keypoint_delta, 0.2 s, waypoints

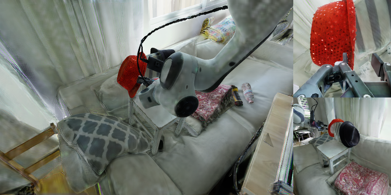R -33 404 550, -34 35 87, 84 53 12, 45. Camera 884, -5 69 73, 100 7 0

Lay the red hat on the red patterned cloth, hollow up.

R488509514491495497497501501
